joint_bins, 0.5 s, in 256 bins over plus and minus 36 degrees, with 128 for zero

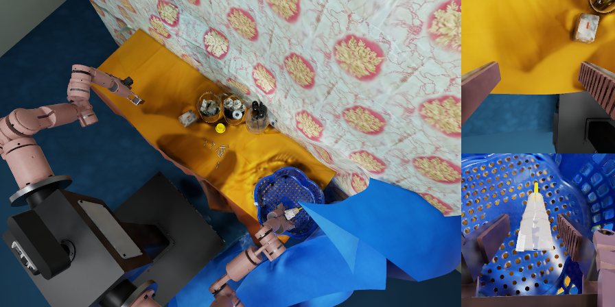R joints -76 95 109 -99 -6 81 11, 541 -375 54, 50 -14 -86, -27 -96 0, 55. L joints -112 -75 100 -141 -30 136 -49, 396 439 220, 30 -1 -95, 2 -100 1, 81. Camera 295 -259 1365, 18 19 -96, 73 -69 0

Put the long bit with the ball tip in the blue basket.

132 129 129 112 127 147 125 170 128 128 128 128 128 128 128 255
